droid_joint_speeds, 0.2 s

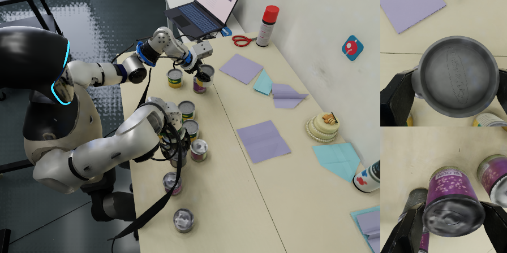R joints -124 -24 113 -4 63 53 43, 258 -39 89, 5 -16 -99, 95 33 -1, 57. L joints -62 35 14 19 -53 92 34, 404 246 136, 65 11 -75, 14 -99 -3, 69. Camera 238 -364 724, 10 55 -83, 98 -18 0

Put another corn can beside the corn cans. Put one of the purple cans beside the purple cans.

[-0.06, -0.34, 0.33, -0.04, -0.66, -0.75, 0.37, 0.80, -0.03, 0.17, 0.30, 0.19, -0.79, 0.01, 1.10, 0.65]
